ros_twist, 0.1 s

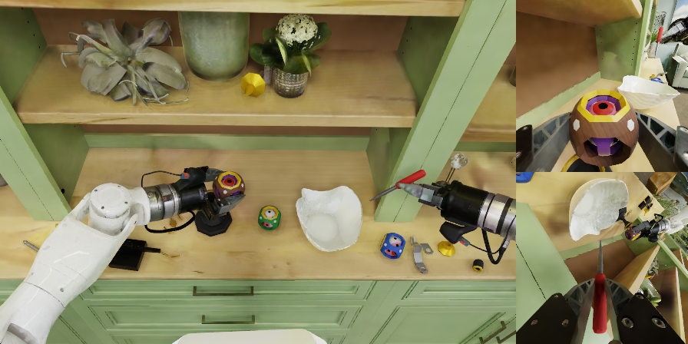R 533 -349 242, 63 73 -29, -50 66 56, 16. L 598 28 147, 46 -83 -30, -88 -47 -5, 66. Camera 2 2 909, 65 -4 -76, -3 -100 2

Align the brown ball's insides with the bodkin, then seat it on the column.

right_twist: {linear: {x: 0.000, y: 0.000, z: 0.000}, angular: {x: 0.00, y: 0.00, z: 0.00}}
right_gripper: {position: 0.000}
left_twist: {linear: {x: 0.021, y: 0.096, z: 0.000}, angular: {x: -0.12, y: 0.05, z: 0.03}}
left_gripper: {position: 0.060}
